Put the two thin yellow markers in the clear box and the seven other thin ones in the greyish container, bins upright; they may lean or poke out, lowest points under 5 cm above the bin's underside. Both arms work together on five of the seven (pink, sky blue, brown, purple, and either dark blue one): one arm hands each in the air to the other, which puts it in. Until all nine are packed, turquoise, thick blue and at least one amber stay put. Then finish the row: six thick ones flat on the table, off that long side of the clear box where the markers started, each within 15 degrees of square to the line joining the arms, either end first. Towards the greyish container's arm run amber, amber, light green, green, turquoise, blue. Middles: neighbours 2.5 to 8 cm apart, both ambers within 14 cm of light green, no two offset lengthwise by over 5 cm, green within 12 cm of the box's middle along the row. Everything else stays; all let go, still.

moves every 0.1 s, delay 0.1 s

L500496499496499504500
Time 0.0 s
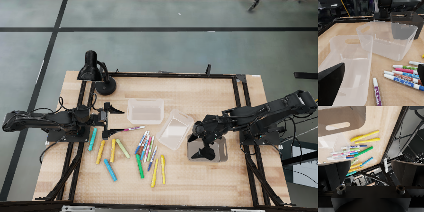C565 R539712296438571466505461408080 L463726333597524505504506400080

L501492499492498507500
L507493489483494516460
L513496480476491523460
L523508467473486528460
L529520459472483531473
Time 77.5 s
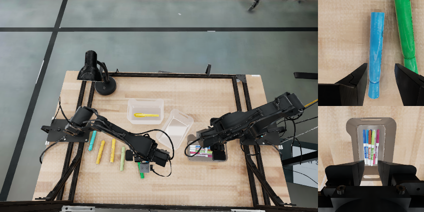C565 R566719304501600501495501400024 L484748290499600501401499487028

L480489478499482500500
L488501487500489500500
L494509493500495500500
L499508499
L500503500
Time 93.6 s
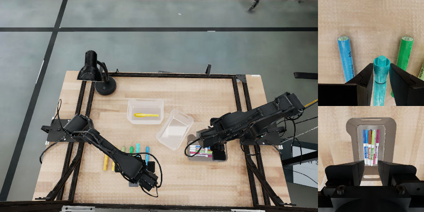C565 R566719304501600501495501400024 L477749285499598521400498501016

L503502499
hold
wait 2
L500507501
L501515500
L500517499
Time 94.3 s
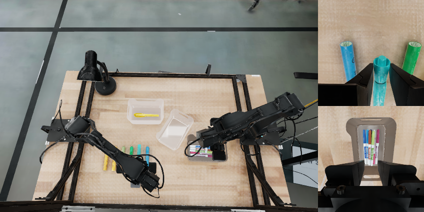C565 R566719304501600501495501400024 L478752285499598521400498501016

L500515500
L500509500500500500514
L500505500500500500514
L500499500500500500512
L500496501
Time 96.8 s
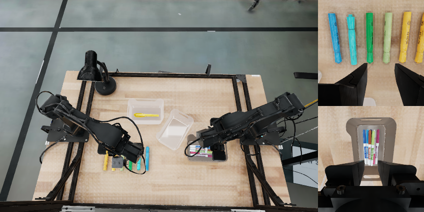C565 R566719304501600501495501400024 L463723296500600501400500503028

hold
hold
hold
hold
hold
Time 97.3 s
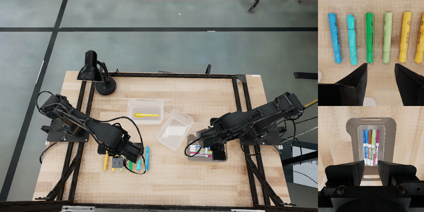C565 R566719304501600501495501400024 L463723296500600501400500503028

done
